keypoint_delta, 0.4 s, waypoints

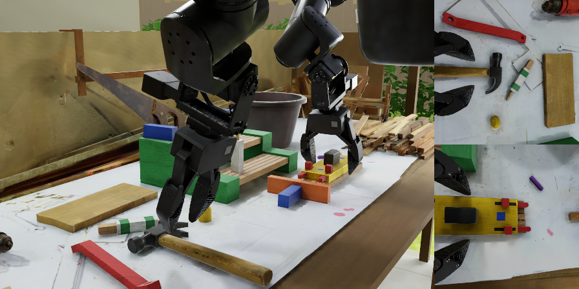R 276 340 1122, 15 97 20, 82 -1 -58, 85. L -56 298 715, -27 94 21, 62 0 79, 49. Camera 351, 0 23 97, 100 0 0

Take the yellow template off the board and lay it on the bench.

R513456523466507460474508455 L500500500503500504497500497
